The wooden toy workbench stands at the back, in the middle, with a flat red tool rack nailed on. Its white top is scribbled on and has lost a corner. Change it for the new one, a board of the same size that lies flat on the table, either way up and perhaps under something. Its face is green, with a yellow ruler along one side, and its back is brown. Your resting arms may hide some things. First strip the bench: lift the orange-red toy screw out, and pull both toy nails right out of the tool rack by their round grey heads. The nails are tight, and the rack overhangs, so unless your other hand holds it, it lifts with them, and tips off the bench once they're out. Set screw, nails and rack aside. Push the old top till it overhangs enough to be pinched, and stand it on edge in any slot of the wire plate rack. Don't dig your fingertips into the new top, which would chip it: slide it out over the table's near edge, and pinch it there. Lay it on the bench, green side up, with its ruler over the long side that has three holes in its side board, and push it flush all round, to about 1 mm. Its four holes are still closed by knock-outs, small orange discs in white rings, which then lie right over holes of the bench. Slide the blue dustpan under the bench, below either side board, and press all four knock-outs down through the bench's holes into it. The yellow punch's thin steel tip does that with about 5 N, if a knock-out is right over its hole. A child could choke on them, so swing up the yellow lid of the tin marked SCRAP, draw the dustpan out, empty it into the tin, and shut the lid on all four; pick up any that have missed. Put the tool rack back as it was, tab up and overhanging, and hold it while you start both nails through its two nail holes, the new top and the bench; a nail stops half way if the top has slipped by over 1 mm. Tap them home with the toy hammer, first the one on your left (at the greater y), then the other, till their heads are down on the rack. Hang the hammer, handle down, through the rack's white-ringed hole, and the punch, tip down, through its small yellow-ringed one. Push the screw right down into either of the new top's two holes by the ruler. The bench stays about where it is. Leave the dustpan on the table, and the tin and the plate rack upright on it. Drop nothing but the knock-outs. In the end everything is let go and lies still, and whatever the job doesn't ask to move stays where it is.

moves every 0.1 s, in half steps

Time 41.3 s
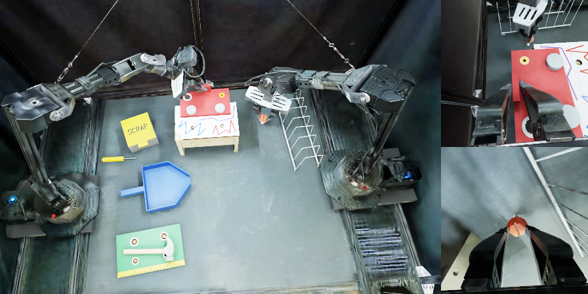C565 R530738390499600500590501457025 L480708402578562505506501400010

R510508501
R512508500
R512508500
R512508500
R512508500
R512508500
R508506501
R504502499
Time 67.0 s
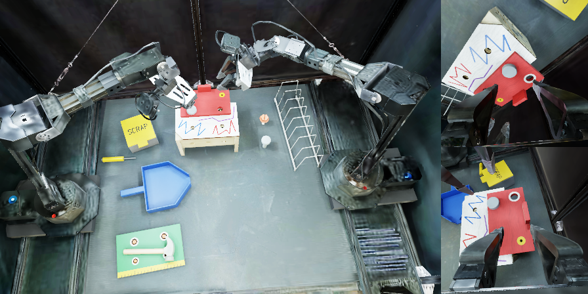C565 R488695397423563495502510599040 L464697382512599512424501565054

R484490512509494507500 L532508510
R482490513509494507500 L519502503
R482492513509494507500 L508498503
R482492515509494505500 L503498504
R484490512507496505500
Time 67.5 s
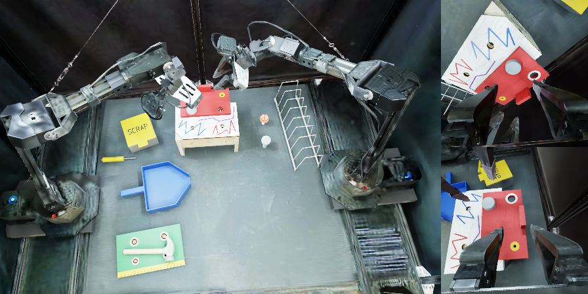C565 R485698399422563494496504600040 L467698382512599512424501566054

R485488510507496505500
R485488510507496507500
R485488510507496507500
R485486510507496505500
R489482508505498505500
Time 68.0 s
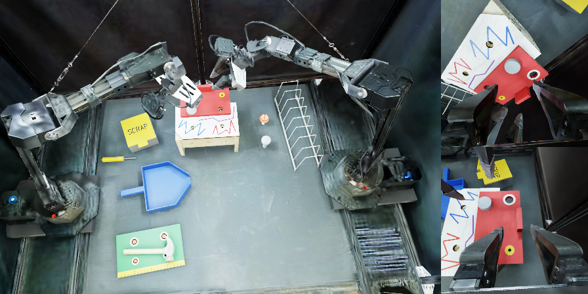C565 R483700401422562493492500600040 L467698383512598513424501565054

R493480505503500506500
R494480503
R494482503
R496482503
R494480501
R496480503
R496480503
R496480501
R496480501
R496480501
R496480503
R494480503
R496482503
R496482503
R496482503
R496482503
R496482503
R498484500
R498484502
R498486500
R498486500
